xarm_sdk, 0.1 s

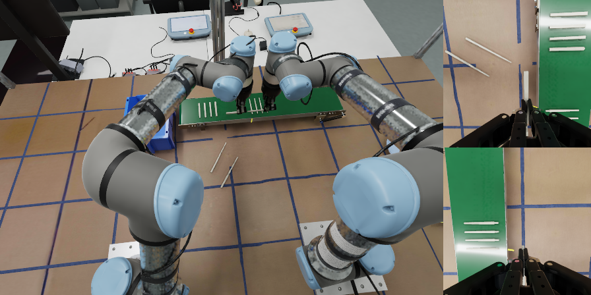R 563 -173 196, 0 0 -100, -100 0 0, 3. L 564 -60 195, 0 1 -100, 100 0 0, 6. Camera 9 54 946, 46 -3 -89, -10 -100 -2
right.set_servo_cartesian([563.3, -172.6, 196.0, -179.9, -0.1, -89.8])
right.set_gripper_position(34)
left.set_servo_cartesian([564.3, -59.9, 194.9, -179.9, -0.4, 90.0])
left.set_gripper_position(57)

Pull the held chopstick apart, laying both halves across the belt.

right.set_servo_cartesian([563.4, -176.1, 196.9, -179.8, 0.0, -89.7])
right.set_gripper_position(0)
left.set_servo_cartesian([564.0, -56.6, 196.0, -180.0, -0.4, 89.9])
left.set_gripper_position(0)
